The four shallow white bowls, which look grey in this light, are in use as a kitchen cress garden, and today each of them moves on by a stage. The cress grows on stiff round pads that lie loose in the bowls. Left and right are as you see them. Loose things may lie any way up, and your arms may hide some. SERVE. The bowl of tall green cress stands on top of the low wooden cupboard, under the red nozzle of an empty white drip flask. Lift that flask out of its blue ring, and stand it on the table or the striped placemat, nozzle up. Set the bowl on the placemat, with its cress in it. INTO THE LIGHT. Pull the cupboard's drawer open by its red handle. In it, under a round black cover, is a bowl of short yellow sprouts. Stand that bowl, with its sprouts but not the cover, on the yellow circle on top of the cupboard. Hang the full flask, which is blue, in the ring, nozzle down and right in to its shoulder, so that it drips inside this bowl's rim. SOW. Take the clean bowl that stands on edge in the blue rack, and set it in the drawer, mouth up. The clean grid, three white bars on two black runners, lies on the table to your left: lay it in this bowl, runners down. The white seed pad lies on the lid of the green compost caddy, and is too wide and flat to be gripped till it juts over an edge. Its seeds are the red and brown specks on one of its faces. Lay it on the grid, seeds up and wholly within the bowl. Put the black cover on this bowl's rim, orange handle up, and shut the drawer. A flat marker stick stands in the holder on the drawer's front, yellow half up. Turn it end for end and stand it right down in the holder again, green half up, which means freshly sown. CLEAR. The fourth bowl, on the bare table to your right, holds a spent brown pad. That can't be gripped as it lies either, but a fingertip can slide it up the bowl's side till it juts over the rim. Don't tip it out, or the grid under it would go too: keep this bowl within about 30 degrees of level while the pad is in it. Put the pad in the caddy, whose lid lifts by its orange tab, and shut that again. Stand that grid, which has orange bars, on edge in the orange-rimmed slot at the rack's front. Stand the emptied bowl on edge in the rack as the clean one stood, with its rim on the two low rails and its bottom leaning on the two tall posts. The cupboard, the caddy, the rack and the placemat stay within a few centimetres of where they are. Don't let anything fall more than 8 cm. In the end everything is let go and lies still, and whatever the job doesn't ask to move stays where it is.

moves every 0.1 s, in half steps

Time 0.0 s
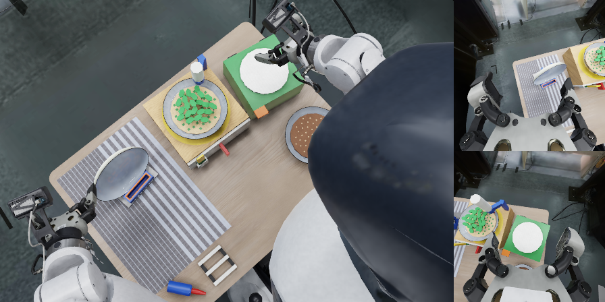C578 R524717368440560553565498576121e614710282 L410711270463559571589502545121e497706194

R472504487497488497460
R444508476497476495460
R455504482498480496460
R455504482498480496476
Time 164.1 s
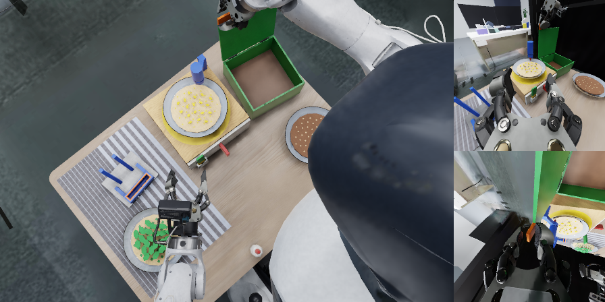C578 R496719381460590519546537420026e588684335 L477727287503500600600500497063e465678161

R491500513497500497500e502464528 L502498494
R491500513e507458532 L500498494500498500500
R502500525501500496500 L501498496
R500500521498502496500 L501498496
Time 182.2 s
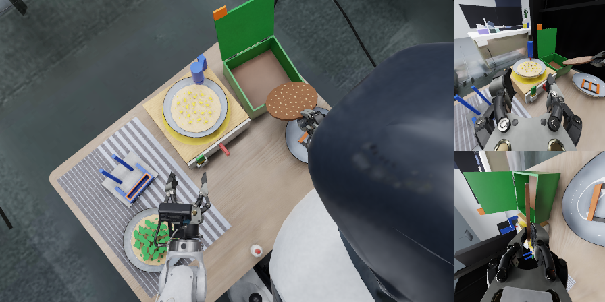C578 R549743330457554573528584454007e647686308 L477727286502500600600500498063e465677161

R462480541e489520485
R468486544499502502494e493518484
R470500551494502498494
R460492568497502500494
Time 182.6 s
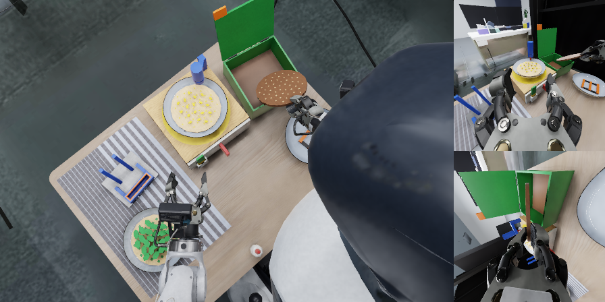C578 R542743339459556571528583451007e644689308 L477727286502500600600500498063e465677161

R473488548
R473492548500500500494
R465500554497500497494
R459494573498502499494e466522506
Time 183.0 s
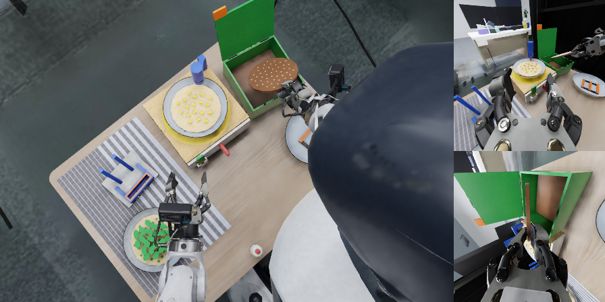C578 R536743349460559570530581449007e639691310 L477727286502500600600500498063e465677161

R471492546e479516497
R479508537497502500494
R474528536496500499494
R479542537497500500494
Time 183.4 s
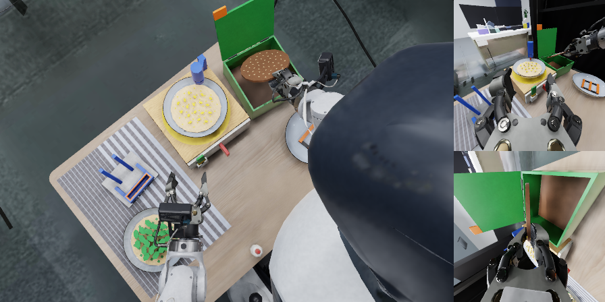C578 R531747357460561569530579447007e634694311 L477727286502500600600500498063e465677161

R488548524498500499494
R495548512
R493528505498500499494
R496522502
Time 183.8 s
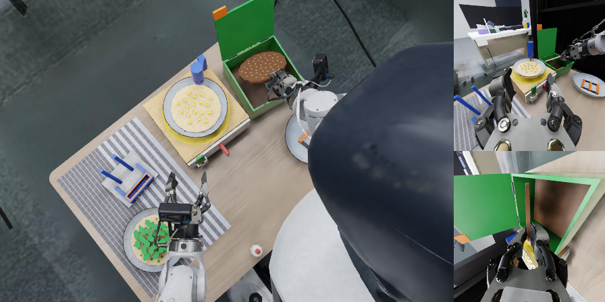C578 R531755359461562568531578446007e631696310 L477727286502500600600500498063e465677161

R494520500
R497522500
R496516499
R497512500e496508486
